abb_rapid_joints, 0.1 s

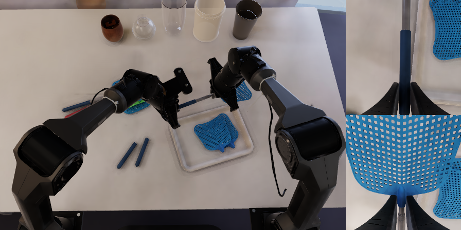R joints 20 114 -84 10 58 80, 387 -147 81, 8 16 -98, -92 -36 -13, 9. L joints -37 114 -83 -19 45 44, 339 -18 82, 12 -36 -92, -93 -36 2, 13. Camera 2 -7 858, 38 -1 -93, -1 -100 0
T_ROB_R: MoveAbsJ [19.6,114.4,-84.3,10.2,58.3,80.3], vmax, fine, tool0;
T_ROB_R: g_MoveTo 8.6;
T_ROB_L: MoveAbsJ [-36.8,114.1,-83.1,-19.5,45.2,43.5], vmax, fine, tool0;
T_ROB_L: g_MoveTo 13.5;

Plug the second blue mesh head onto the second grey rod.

T_ROB_R: MoveAbsJ [19.5,114.1,-83.6,9.4,57.0,80.2], vmax, fine, tool0;
T_ROB_R: g_MoveTo 0.0;
T_ROB_L: MoveAbsJ [-36.6,113.7,-82.5,-19.0,45.6,43.4], vmax, fine, tool0;
T_ROB_L: g_MoveTo 0.0;
